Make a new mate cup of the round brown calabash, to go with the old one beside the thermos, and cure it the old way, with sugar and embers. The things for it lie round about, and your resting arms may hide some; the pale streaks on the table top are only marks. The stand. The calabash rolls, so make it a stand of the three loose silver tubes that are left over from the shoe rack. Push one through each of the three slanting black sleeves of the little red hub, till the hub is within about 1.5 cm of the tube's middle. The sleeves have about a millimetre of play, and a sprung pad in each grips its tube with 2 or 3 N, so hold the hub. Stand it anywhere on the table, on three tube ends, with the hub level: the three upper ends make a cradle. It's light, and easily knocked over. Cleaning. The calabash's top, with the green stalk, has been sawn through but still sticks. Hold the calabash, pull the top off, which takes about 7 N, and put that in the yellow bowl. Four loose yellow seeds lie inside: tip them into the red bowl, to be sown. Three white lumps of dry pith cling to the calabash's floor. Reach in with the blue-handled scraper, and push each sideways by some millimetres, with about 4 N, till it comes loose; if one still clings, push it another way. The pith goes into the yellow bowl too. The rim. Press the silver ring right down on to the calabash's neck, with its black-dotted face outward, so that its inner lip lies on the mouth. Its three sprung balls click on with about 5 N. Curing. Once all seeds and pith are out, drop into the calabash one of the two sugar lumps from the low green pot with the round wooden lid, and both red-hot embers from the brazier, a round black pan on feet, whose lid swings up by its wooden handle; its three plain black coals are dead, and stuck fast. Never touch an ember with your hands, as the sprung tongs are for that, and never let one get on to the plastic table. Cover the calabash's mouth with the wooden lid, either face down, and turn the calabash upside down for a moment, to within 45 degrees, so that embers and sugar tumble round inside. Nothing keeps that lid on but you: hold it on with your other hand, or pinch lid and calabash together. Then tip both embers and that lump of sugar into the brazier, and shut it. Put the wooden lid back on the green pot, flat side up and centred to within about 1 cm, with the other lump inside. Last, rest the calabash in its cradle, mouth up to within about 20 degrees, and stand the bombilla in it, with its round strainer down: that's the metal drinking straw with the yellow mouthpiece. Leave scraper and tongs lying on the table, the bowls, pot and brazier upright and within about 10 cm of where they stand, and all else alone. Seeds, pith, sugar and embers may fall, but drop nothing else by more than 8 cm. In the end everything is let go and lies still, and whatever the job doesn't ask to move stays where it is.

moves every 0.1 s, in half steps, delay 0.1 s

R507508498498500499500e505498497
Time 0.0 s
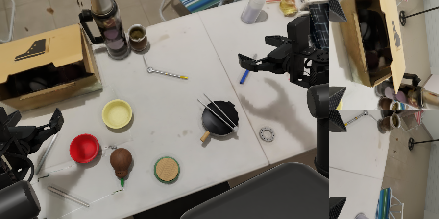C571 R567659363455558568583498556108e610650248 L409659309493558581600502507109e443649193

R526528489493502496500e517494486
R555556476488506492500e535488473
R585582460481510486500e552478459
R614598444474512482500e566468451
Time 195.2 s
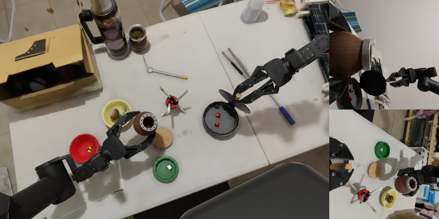C571 R554663318429560463450494586018e635571290 L489676303578497562560530426080e415621226

R535500544484502506500
R522504525491500502500
R517506520494500500500
R517504522491500502500
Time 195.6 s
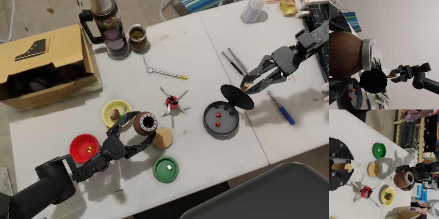C571 R560662325427553458450500587018e631576295 L489676303578497562560530426080e415621226

R519506522491500502500
R514504517493500502500
R511504514495500503500
R509504511496500501500
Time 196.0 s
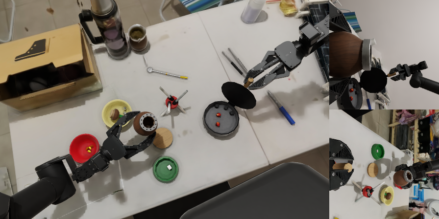C571 R563662328426549455450504587018e628581297 L489676303578497562560530426080e415621226

R509504511496500501500
R509502511496500501500
R509502511496500501500
R506502508
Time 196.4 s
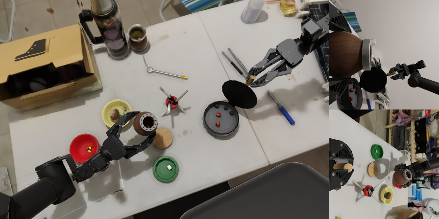C571 R565662331425547453450507587018e627583299 L489676303578497562560530426080e415621226

R501502502
hold
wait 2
R500496500
R500490500
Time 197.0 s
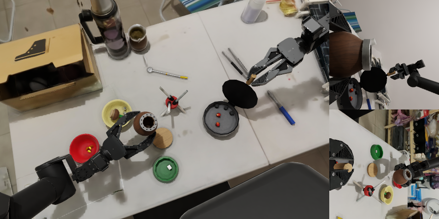C571 R566662331425547453450507587018e626584299 L489676303578497562560530426080e415621226

R498492499500498500523
R498494501499498502523
R498496501501500502518
R498500499500500500507
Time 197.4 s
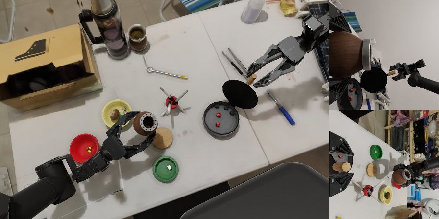C571 R565661332425546453450507586036e626584299 L489676303578497562560530426080e415621226

hold
hold
hold
hold
R513492506500498500521
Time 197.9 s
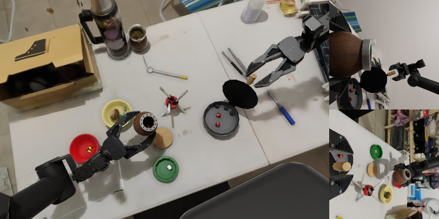C571 R565661332425546453450507586040e626584299 L489676303578497562560530426080e415621226

R525488514500500500521
R525490520502502501515
R523492515502500501506
R518494511
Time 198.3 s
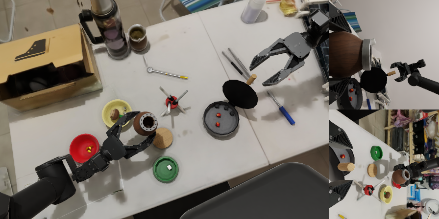C571 R570659334425546452449507586060e626585299 L489676303578497562560530426080e415621226

R514496510
R508498507
R508498507
R510496507
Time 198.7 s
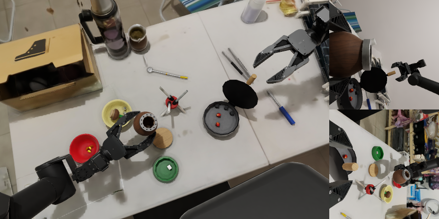C571 R572658335425546452449507586060e626585299 L489676303578497562560530426080e415621226

R512496510
R508496507
R503500503
hold
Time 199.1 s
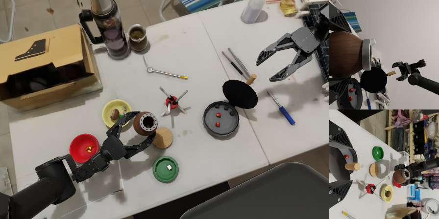C571 R574657336425546452450507586060e626586299 L489676303578497562560530426080e415621226

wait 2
R505500504500504500500e505498497
R513498512499512498500e516492488
R529498521497524495500e532486476
R544498529498534493500e544482463
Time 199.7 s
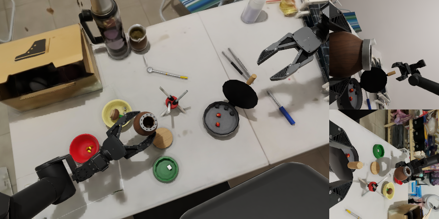C571 R576657339422547459457509590060e630585296 L489676303578497562560530426080e415621226

R556504535496544491500e554482449
R568512539496552491500e563488435
R575524536496558493500e564498423
R576538533498560493500e563512414
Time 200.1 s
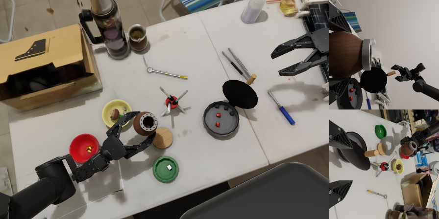C571 R588661346417552483488513598060e639583286 L489676303578497562560530426080e415621226

R572556525496562493500e557528406
R561570520498562493500e547546401
R546582513498558493500e535564402
R521592512497554495500e518584409
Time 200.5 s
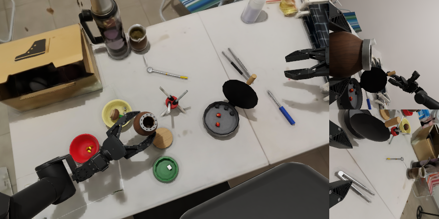C571 R603675351422560519533515593060e650589268 L489676303578497562560530426080e415621226

R492588519501550496500e500598421
R467584522504544495500e484606433
R447574526504538495500e469608447
R428556533506532495500e456608464
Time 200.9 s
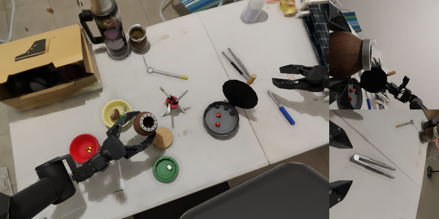C571 R603698355440566546568511573060e648611251 L489676303578497562560530426080e415621226

R419536541507526496500e446600478
R416518544509522496500e443588490
R421502544509520496500e443574496
R431492536509514496500e450558500
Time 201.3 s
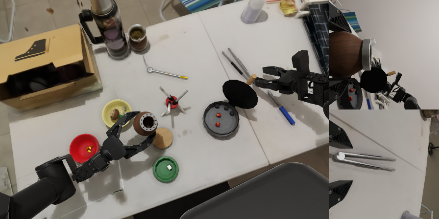C571 R591705362452566558579504561060e640627247 L489676303578497562560530426080e415621226

R445488530509510498500e460542503
R465492519504506499500e476524503
R481494507e489510503
R493496504
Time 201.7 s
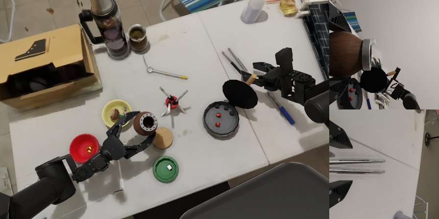C571 R583704366458565563583500555060e633634247 L489676303578497562560530426080e415621226

R498498501
hold
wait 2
R486518521501500502486
R474538540501502502486
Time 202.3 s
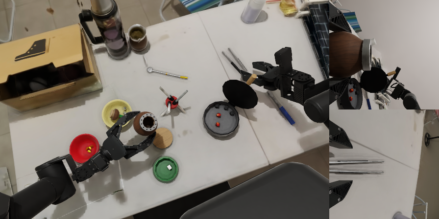C571 R582704367458564564583500556059e632635248 L489676303578497562560530426080e415621226

R473534534499502502489
R475524530
R478524531
R481520522
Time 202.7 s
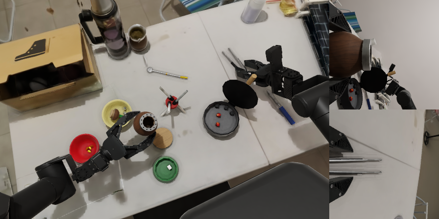C571 R578710374458564564584500555047e626639254 L489676303578497562560530426080e415621226

R487512515
R495504509500502500479
R495502503500502500479
R498502499500500500484
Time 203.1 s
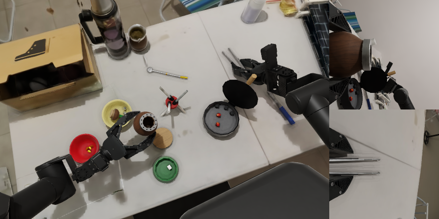C571 R576712376458564565584500554037e623640257 L489676303578497562560530426080e415621226

R499502498500500500494
hold
hold
hold
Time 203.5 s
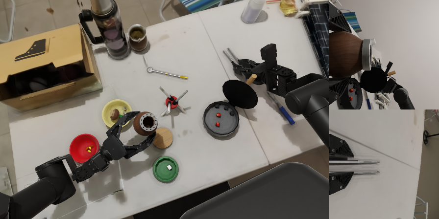C571 R576712377458564565584500554028e624640257 L489676303578497562560530426080e415621226

R501468498
R501432498
R502440507
R502474507
hold
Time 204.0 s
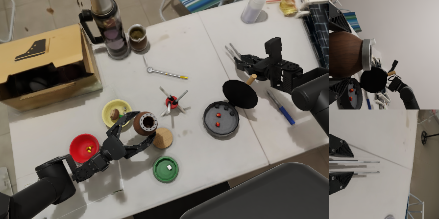C571 R576704376458564565584500554028e627638256 L489676303578497562560530426080e415621226

hold
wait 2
R497470497501494496500 L506496500499498498490
R495440490502488492500 L513490500
R498420493504486493500 L515486498
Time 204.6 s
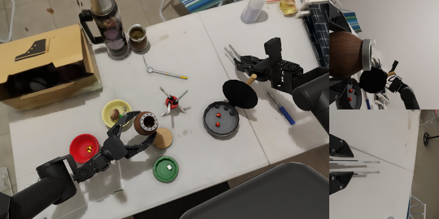C571 R575699375457565563582498557028e629636256 L491675303578496563561529426080e415620225

R499448496504492495500 L506490502498498499490
R499452496502492494500 L506490502
R495442488500488494500 L508488500499496498490
R497420495504488493500 L511484499
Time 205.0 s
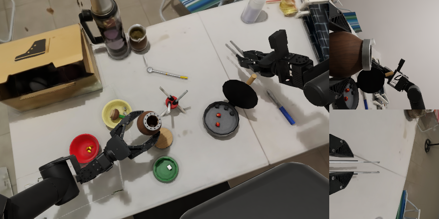C571 R574688373455566560577495563028e634631257 L493673303577496564563527427080e413619225

R499446498504492495500 L507490498
R498450493504492495500 L506490502498498499490
R497440489502488492500 L508488502498496499490
R496422493505486491500 L513486500499496498490
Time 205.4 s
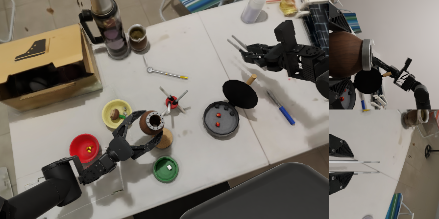C571 R573676371453567558572491569028e638625258 L495671303576496565564526428080e413618224

R501448498504492495500 L509490498
R496450493504488493500 L511490499499498498490
R493442481503482488500 L514490502499496498490
R495444490505484491500 L513490500
